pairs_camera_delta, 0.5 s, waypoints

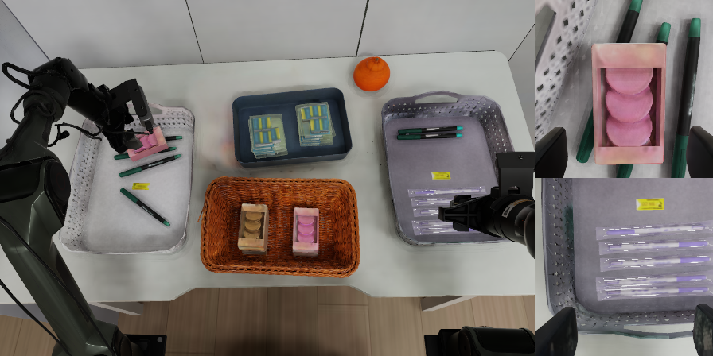R 345 47 680, 6 -7 100, 100 0 -6, 64. L -298 -102 908, 28 31 91, 39 83 -40, 65. Camera 864, -6 -40 -92

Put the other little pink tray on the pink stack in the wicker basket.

R: position x=+0 y=+0 z=+0 rotation rx=-0.1 ry=+0.1 rz=+0.0 grip=+1 | L: position x=+6 y=+8 z=+20 rotation rx=+0.0 ry=-0.2 rz=-0.3 grip=+10
